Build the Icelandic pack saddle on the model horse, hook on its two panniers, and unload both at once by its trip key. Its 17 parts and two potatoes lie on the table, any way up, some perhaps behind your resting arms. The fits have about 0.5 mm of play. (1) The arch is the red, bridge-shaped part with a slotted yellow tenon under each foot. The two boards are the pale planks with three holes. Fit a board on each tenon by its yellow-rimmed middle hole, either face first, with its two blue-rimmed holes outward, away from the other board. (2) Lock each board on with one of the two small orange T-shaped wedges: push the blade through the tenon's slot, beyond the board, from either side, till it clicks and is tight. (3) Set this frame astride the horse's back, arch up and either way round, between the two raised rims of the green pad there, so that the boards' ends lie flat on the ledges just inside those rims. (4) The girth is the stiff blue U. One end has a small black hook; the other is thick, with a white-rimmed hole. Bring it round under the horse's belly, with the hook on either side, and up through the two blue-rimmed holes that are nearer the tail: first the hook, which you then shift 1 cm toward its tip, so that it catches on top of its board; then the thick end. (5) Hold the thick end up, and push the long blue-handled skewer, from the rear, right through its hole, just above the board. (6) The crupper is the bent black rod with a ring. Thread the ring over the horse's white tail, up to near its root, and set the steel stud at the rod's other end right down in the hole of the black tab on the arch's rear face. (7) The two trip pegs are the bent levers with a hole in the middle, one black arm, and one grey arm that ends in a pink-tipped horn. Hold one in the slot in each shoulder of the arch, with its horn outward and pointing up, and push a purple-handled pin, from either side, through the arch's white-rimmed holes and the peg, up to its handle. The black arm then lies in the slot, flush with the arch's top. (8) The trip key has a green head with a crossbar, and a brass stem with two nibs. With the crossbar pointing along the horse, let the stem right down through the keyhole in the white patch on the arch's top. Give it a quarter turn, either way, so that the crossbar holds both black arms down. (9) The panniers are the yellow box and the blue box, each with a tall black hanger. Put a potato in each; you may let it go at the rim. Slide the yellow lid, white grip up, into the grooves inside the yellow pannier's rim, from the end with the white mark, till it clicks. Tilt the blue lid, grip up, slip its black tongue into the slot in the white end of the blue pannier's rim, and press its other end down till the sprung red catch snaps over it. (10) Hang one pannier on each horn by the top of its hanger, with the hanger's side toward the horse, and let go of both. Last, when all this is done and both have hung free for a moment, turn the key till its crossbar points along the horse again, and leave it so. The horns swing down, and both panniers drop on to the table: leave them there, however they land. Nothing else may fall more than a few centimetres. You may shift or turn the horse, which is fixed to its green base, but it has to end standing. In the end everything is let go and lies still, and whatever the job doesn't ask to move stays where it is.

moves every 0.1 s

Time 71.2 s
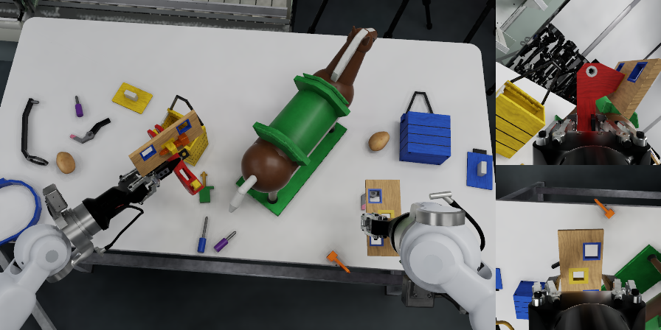C569 R560724309503591541400504499063e620644215 L465727339579503561545429446026e361717213

R469487496504488498490 L491502494502507508490
R469488495504487498490 L491503492502507509490
R467488495505485498490 L492502489502509510490
R472490496504488498490e492482502 L491501492502507508490
R471492495504488498490e490479503 L491500491502508508490
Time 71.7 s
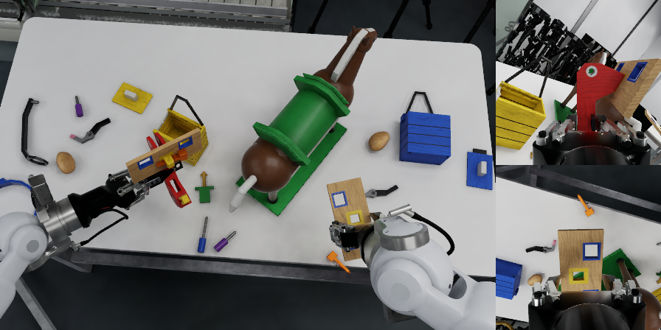C569 R545719307496588547403508477063e617637218 L462728333586513549546439436026e357709215

R468489495505485498490 L491502486502510510490
R475492495504488499490 L491500491502507508490
R474493496504489498490e491484504 L492500489502507509490e491475504
R467493494505485497490e487478507 L492501483503510511490e490471504
R477493496504489498490 L492499488502507508490
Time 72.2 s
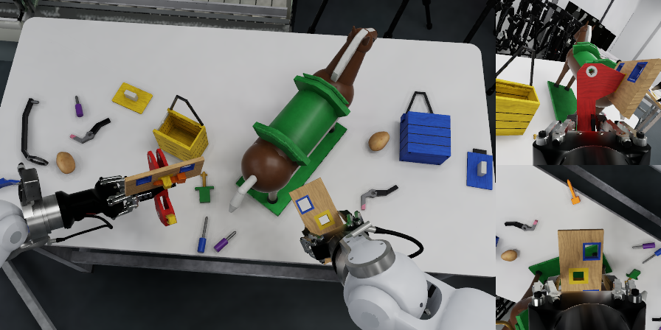C569 R531716305488585551411514456063e613629221 L458728325590525535543450425026e353699217

R476494496504489499490 L495499497500502502490
R468492496505484498490e488482506 L497501501
R476496495503489498490e487480502 L497501502
R479495497504489498490 L498500502e498491501
R470495496505484498490 L498500502e497490502
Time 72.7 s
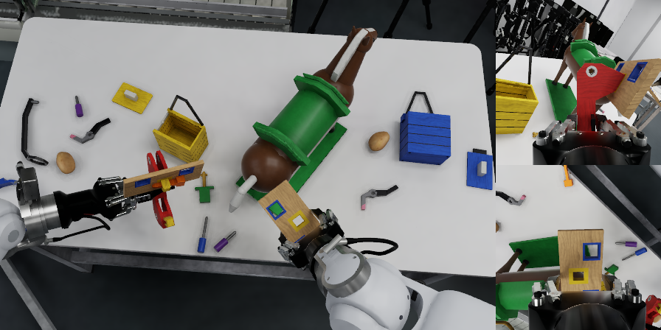C569 R518714304479582553424520439063e609624224 L458728324591526534542450425026e352696218

R465496493506482498490e484482508 L497501502
R465498493506482498490e481478508 L498500502
R467499494505482497490
R467499495505482498490
R467499497506482498490
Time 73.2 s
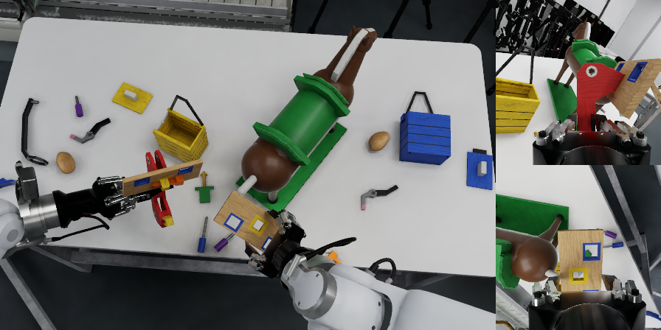C569 R500713301464578552449530420063e602617230 L457729325590526534543450425026e352695218

R467500497505483498490e480484513 Le498492501
R467501497505483498490e477483513 Le498491501
R470501499506483498490
R469503499505482499490
R469504500504482498490
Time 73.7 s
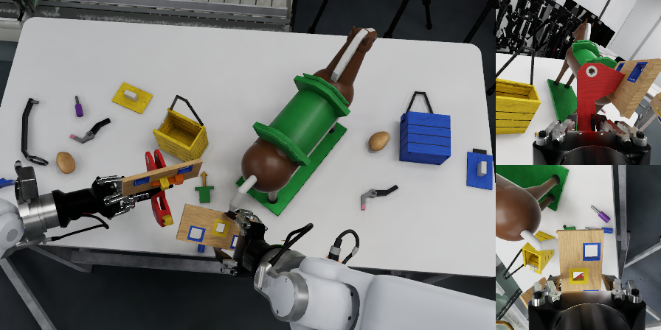C569 R484715300451575544478539410063e593613239 L457728325590526534543450425026e352693218

R469505502504482498490
R468505503505482498490
R471508504504484498490
R475508504503486498490
R481506505503489499490
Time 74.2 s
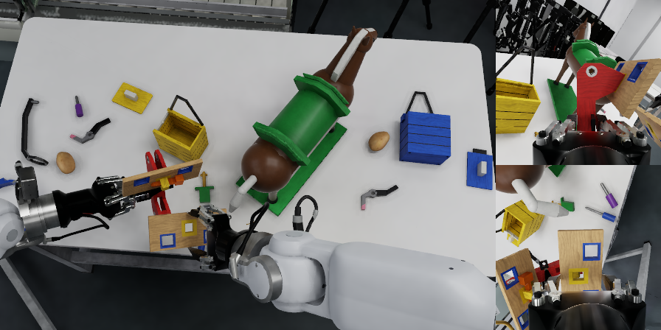C569 R470720301443575534506545411064e583612250 L457729325590526534543450425026e352693218

R484504505502491499490 Le499493501
R487504504501493499490 Le498493501
R489503505502494500490
R491503504501495500490
R493503503501496499490
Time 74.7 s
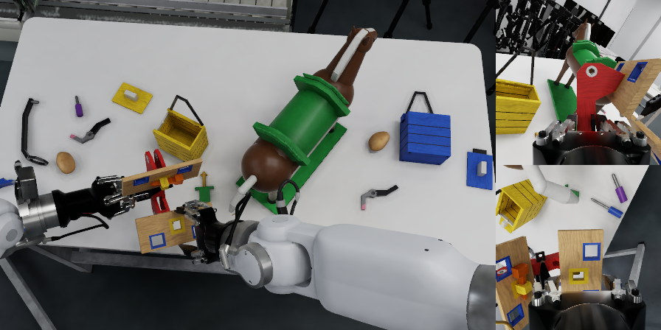C569 R465722303440575528516546413064e578613256 L457728325590526534543450425026e351692219

R493502504501497499490
R492502503501496500490
R492502503501496500490
R495501502
R497499501
